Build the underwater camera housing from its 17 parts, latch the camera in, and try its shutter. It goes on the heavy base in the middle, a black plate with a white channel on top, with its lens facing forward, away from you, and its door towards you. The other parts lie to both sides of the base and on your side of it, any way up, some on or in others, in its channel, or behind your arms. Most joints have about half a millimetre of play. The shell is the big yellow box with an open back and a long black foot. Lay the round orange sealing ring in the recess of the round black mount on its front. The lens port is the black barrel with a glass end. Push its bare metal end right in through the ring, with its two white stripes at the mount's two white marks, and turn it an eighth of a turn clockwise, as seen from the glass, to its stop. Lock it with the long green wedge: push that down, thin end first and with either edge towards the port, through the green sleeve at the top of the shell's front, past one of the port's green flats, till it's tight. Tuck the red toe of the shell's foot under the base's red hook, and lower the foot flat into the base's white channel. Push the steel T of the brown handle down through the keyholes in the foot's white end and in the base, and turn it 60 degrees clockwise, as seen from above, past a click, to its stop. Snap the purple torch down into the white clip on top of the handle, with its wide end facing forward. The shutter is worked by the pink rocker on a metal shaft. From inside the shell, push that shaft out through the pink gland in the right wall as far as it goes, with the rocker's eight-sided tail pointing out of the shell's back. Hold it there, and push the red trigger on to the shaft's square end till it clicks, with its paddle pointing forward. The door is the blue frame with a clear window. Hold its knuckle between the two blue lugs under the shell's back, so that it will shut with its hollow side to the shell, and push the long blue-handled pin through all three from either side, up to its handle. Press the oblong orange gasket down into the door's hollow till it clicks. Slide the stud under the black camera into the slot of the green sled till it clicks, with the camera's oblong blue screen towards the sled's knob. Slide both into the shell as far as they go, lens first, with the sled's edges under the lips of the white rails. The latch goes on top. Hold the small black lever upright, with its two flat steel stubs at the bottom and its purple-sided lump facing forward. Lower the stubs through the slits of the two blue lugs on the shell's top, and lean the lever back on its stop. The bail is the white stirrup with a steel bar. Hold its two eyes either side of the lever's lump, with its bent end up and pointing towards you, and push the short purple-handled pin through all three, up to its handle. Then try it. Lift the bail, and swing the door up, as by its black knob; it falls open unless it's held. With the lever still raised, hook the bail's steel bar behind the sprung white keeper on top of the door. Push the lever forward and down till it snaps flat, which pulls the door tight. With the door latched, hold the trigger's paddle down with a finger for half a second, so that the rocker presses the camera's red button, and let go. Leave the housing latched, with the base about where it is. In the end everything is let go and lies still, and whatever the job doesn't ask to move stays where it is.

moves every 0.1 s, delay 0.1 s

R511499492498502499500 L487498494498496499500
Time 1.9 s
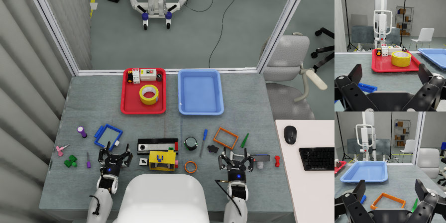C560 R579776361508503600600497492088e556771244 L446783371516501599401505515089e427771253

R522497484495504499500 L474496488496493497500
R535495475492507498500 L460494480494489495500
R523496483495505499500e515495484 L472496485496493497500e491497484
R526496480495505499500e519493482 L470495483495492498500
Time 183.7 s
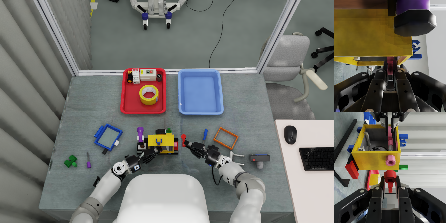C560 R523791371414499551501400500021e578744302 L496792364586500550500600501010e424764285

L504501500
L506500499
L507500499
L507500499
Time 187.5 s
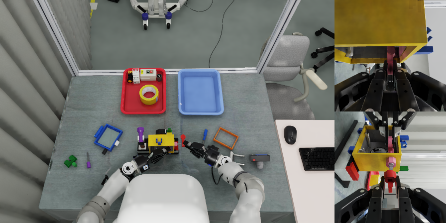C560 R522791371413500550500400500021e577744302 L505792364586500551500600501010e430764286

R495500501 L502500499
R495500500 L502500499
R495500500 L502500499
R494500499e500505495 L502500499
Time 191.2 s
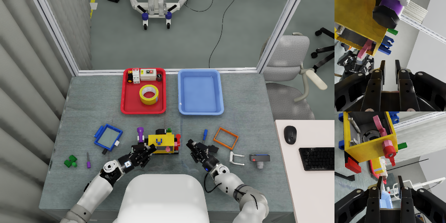C560 R529795375436494576528405516030e580752292 L487778363584500555528586458019e414763277

R510512512485521517500 L477475549479489487500
R510511512485521517500 L480480553481487488500
R510512512485520517500 L478487555483485491500
R510512512486520517500 L477492554486485494500
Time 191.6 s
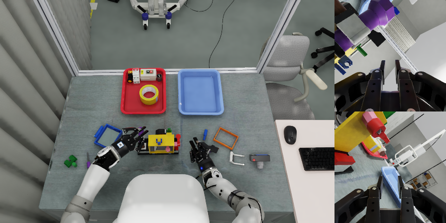C560 R535800380465500594557421522030e576756288 L477771384573506568551562440019e416761285

R511511512486520517500 L469500550490482499500
R509511512485519518500 L463505545492479503500
R511511512485519518500 L460519530491478505500
R510510511485519518500 L459528518490478506500
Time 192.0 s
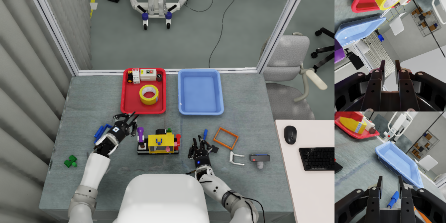C560 R541806385492516598581443515030e572758288 L463773403551519584567553448019e422758293

R510510511485519518500 L464542501485482503500
R510507512486519519500 L471548489482486498500
R510506512485518519500 L473551481478489494500
R511506511485518519500 L474550477475491490500
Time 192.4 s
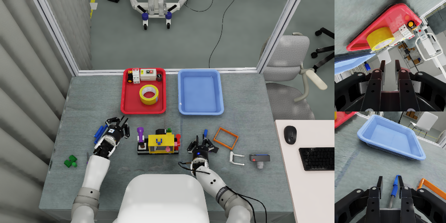C560 R547811389513539591595470500030e567758290 L448791403529541587578543454019e423760292

R512505510486518519500 L473547473474491487500
R511505509485517519500 L473544471473492486500
R509502507488513515500 L478534476479494489500
R506499507493510511500 L482522483485495492500
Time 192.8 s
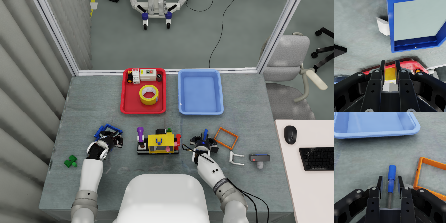C560 R553815392520563575597494479030e563756295 L439810391530567568588509453019e423760290

R503500503496505506500 L491510492492497496500
R499498502 L495501499
R498499501 L498498501
R499498501 L498499501
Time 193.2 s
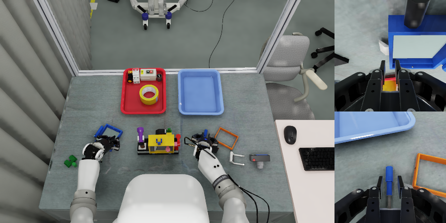C560 R554815393520568571596500472030e562754298 L436814388531572562589500455019e422760291

R499499501
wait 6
R501505506
R503511513
R502510514
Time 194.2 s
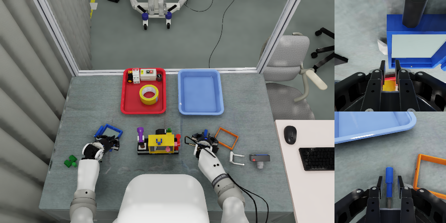C560 R555817395520568571596500473030e560753300 L435814388531572562590500456019e422760291

R501508512
R500505509
R500503506
R500501503500500500470
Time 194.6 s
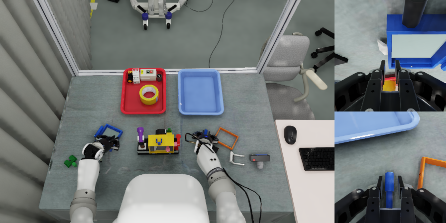C560 R556820399520568571596500473030e553749305 L435814388531572562590500456019e422760291

R499499501500500500470
R499499501500500500483
R500500500500500499485
R500500500500500500485
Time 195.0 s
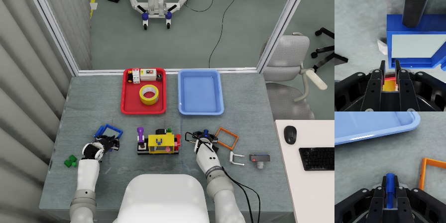C560 R555820399520568571596500472016e551748307 L435814388531572562590500456019e422760291

R500500500501500500485
hold
hold
hold
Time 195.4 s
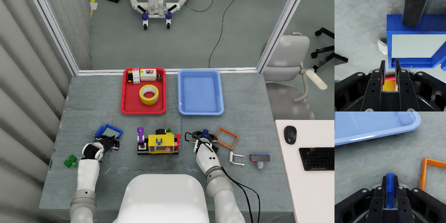C560 R555820399520568571596501473016e552748306 L435814388531572562590500456019e422760291

hold
R501496500
R501491500
R501483500
R501478499
R504484490501499501490
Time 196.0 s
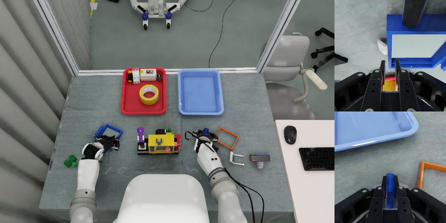C560 R555815399520568571596501472016e557750303 L435814388531572562590500456019e422760291

R508493480502498502490
R512498470502498501490
R513495466502498501490
R513494460502498501490e540507465
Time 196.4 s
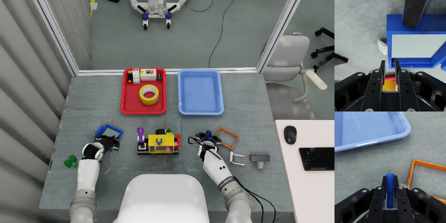C560 R557810391517566574597504475016e570755293 L435814388531572562590500456019e422760291

R515493456503499500490
R515496454
R514498452500501499490
R514506454498502498490
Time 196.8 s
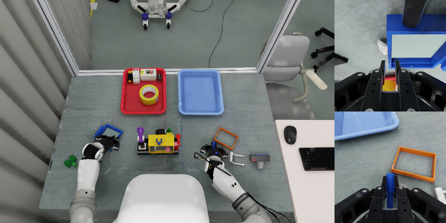C560 R562807373516563576597505475016e584757278 L435814388531572562590500456019e422760291

R512514455496501498490
R509518467495501498490
R507519478495501498490
R503511490
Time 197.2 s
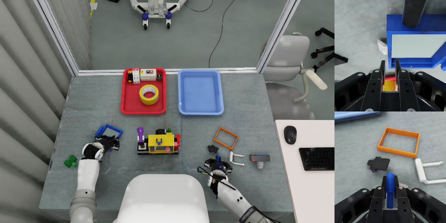C560 R566812358519567572596502473016e589757268 L435814388531572562590500456019e422760291

R501504496e496504494
Re496504496
R499502499
hold
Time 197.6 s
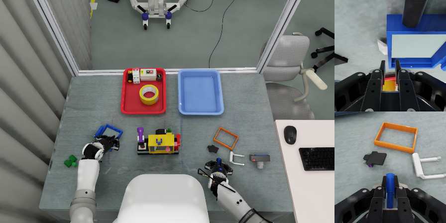C560 R567813356520567571596500473016e588758266 L435814388531572562590500456019e422760291

hold
hold
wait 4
R499509500
R499519500
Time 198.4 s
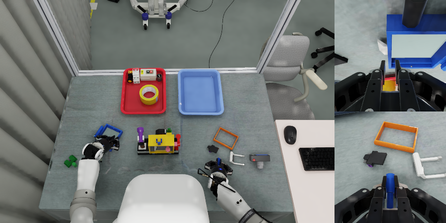C560 R567814356520567571596500473016e588759266 L435814388531572562590500456019e422760291

R499514499
R500504499
hold
hold
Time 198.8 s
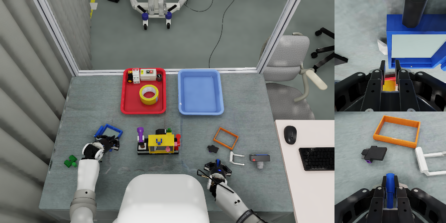C560 R567818356520568571596500473016e586760266 L435814388531572562590500456019e422760291

R500501500
R500503500
R500504500
R500505500
R500505500e492506494
R499504499e491506493
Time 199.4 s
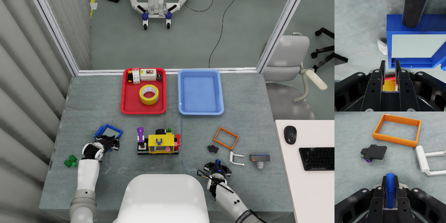C560 R567820357520567571596500473016e585761265 L435814388531572562590500456019e422760291

R499506497
R500506499
R500504498
R500500500500500500490
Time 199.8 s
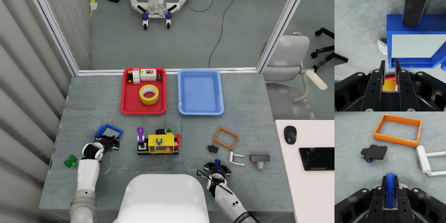C560 R567820357520567572596501473016e583762264 L435814388531572562590500456019e422760291

hold
R500500499
hold
R500500499500500500514
R500500499500500500509
R499496496500500500507
R499493492
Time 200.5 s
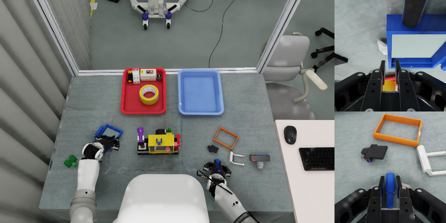C560 R567820357520567572596501473024e583762263 L435814388531572562590500456019e422760291

R498489487
R496487483e502501483
R498487504492498502508e504497507
R500489524485497506508
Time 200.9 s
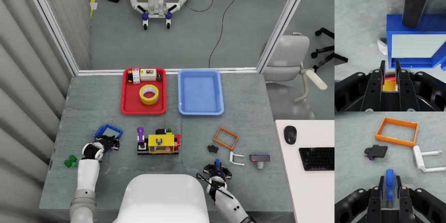C560 R565816352519569570596501474026e585761262 L435814388531572562590500456019e422760291

R502482537484497505505
R500486531481498504500
R498489521479498504500
R500491512478499505500
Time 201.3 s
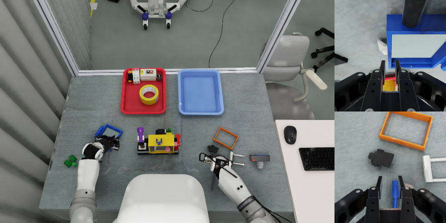C560 R565813361509588546597502477032e586755278 L435814388531572562590500456019e422760291

R504496501477501505500
R507499494476502504500
R506501494481502503500
R506501498487503501500
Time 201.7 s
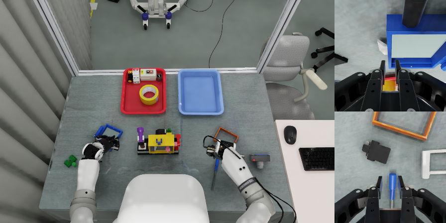C560 R567813360502599513597502474032e585748292 L435814388531572562590500456019e422760291

R502501499493501500500
R499499502
hold
hold
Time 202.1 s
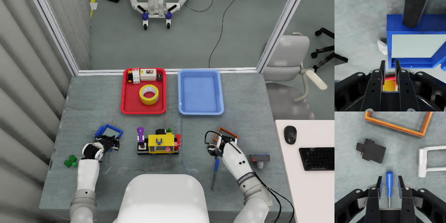C560 R568813359501600504596500472032e583746296 L435814388531572562590500456019e422760291

hold
R498509501501499501500
R498518502
R499519500
R499516500
R499512500
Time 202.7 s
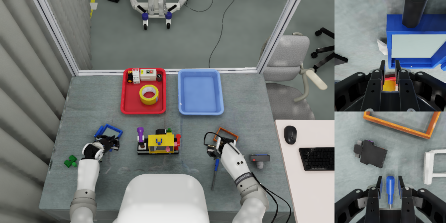C560 R567819360501600505596501474032e581747296 L435814388531572562590500456019e422760291

R499508499
R500504499500500500468
R500502499500500500468
R500501500500500500481
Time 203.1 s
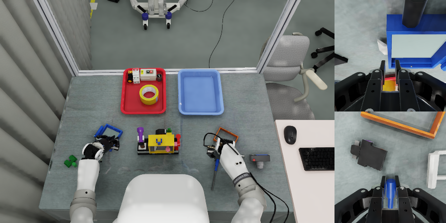C560 R567822360501600504596501474018e579748297 L435814388531572562590500456019e422760291

R500501500500500500485
R500501500500500500485
R500501500500500500485
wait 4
R500496499
R500492499
R502484500
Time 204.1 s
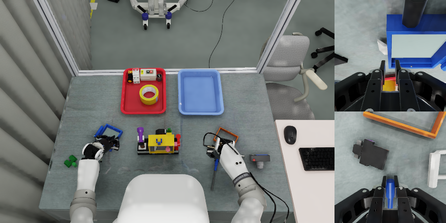C560 R566821360500600504597501474016e580748297 L435814388531572562590500456019e422760291

R503477500
R503485501
R502495502
hold
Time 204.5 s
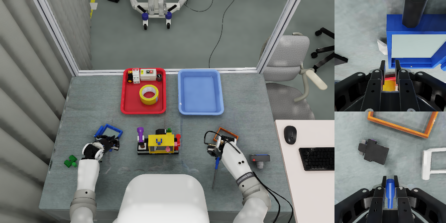C560 R567815360500600504596501474016e583746296 L435814388531572562590500456019e422759291

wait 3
L503506506
L506513511501500499500
L509512512
L509510510
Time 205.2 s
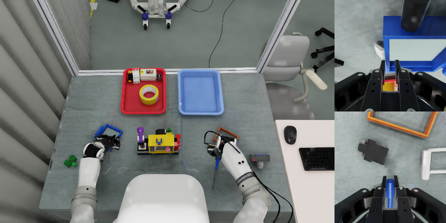C560 R567815360500600504596501474016e583746296 L436818391531571563590500456019e423758295

L507506508
L506504506
L504502503500501500482
L503500501500501500482
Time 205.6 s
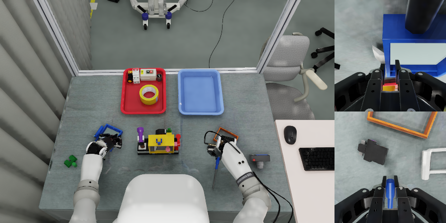C560 R567815360500600504596501474016e583746296 L437820394531571563590500456014e425754300

L502500500500500500492
L502500500500500500494
L502500500500500500494
L503500500500500500494
